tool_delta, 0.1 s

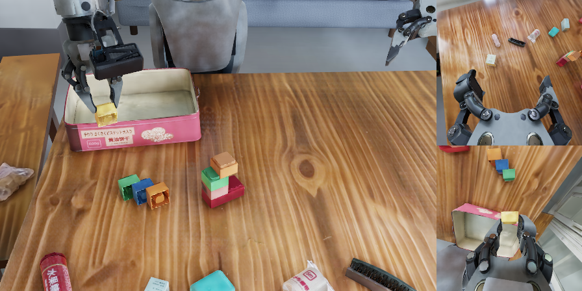R -183 403 598, 11 97 -24, -89 -1 -46, 32. L 318 309 557, -17 59 -79, -97 2 22, 121. Camera 524, 1 63 78, 100 -1 0

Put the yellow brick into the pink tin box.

R475480485499510502486
